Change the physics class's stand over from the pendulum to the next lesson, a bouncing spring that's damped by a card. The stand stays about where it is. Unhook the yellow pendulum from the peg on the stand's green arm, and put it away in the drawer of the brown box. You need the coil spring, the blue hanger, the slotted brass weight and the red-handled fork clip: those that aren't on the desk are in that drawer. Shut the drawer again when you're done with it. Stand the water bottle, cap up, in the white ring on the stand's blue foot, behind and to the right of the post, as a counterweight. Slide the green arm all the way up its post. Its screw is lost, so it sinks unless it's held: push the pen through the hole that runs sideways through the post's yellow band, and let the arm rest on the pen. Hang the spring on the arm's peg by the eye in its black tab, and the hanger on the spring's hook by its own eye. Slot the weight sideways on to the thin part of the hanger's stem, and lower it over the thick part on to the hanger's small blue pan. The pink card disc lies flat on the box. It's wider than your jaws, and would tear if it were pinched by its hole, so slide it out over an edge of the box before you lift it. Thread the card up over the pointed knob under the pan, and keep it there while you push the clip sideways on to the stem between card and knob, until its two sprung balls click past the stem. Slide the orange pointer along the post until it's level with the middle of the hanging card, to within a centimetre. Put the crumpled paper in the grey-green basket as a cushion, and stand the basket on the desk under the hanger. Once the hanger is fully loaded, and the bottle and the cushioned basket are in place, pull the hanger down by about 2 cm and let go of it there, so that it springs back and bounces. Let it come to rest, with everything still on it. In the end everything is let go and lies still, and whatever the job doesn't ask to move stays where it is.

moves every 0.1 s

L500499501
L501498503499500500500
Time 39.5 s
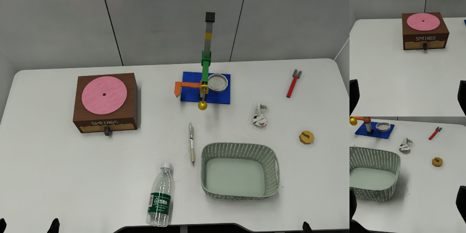C561 R576658274491548587599496512100 L423655274500548588600502499100

L501496507497500500500
L502493512496500500500
L504489518495500499500
L504485523495500499500
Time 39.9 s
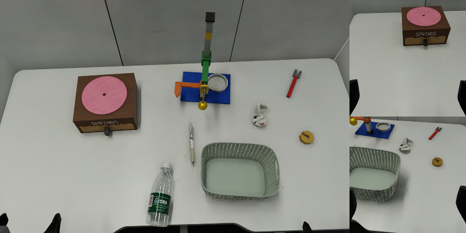C561 R576658274491548587599496512100 L424655278500554584600502499100

L506484529494499499500
L507485534493499499500
L508487540493499499500
L511490545492500498500
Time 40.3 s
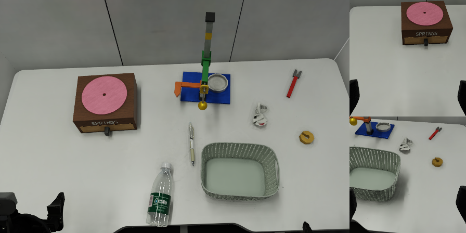C561 R576658274491548587599496512100 L425652288499563578600502500100

L512495550491500498500
L513500555490499498500
L513506559490499499500
L514512561490499499500
